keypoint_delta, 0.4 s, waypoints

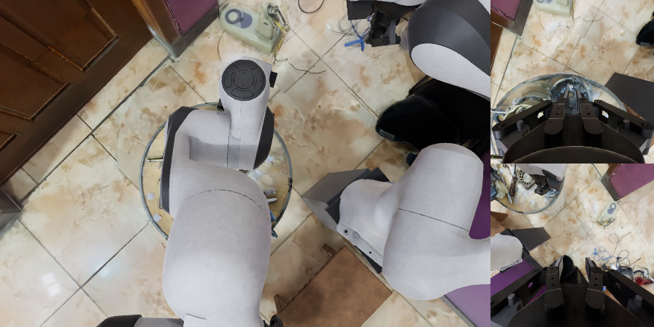R 215 645 277, 0 100 0, -9 0 100, 40. L 0 909 160, 1 100 0, 96 -1 -29, 13. Camera 982, 0 100 5, 100 0 0

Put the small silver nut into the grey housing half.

R500500500 L499417498551500485444499516
